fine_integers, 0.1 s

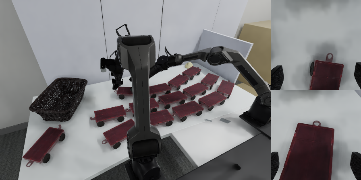R 453 157 84, 30 74 -60, 94 -34 4, 93. L 434 267 149, 31 23 -92, 93 -26 25, 94. Camera -229 435 569, 74 -33 -58, -41 -91 0
45304,15668,8446,-19935,-14283,-10283,9349,43395,26735,14909,24022,19046,6149,9430

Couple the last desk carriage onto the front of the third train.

46553,18795,9751,-19771,-12858,-11403,9428,41785,30686,15109,23163,20734,5945,9340
